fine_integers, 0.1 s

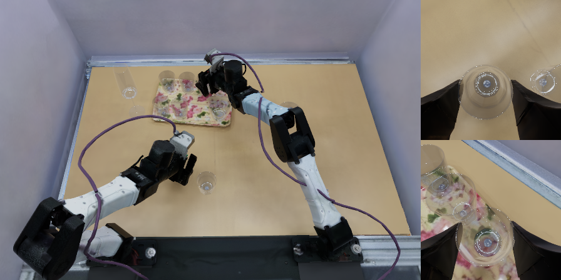R 620 58 68, 69 67 -26, 69 -72 -1, 61. L 260 128 66, 64 -42 -64, -55 -83 0, 62. Camera -160 36 972, 49 0 -87, -2 -100 -1
61991,5775,6769,-20257,-8097,-15474,6147,26016,12765,6627,25322,-7584,11804,6174

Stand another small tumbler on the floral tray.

62138,5617,6796,-20296,-8054,-15440,5339,25515,12992,7730,25469,-7904,11344,5472
